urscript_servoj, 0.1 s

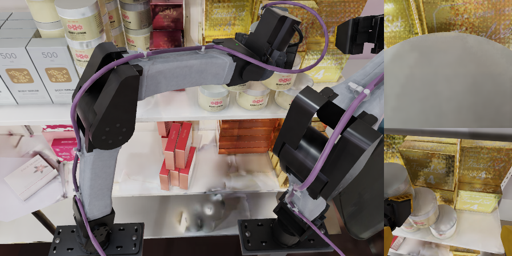R joints -57 70 92 -72 -57 -45, 247 -347 287, 89 16 -42, 17 -99 -1, 93. L joints -60 108 94 -11 -38 -15, 361 -195 186, 90 -30 -33, -33 -94 -2, 90. Camera -245 8 567, 67 -2 -75, -4 -100 0
servoj([-0.9990, 1.2249, 1.6008, -1.2511, -0.9867, -0.7767]) # right
rq_move(1) # right
servoj([-1.0430, 1.8906, 1.6493, -0.1898, -0.6663, -0.2575]) # left
rq_move(8) # left

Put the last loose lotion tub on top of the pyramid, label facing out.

rq_move(0) # right
servoj([-1.0344, 1.8938, 1.6463, -0.1500, -0.6487, -0.2592]) # left
rq_move(53) # left
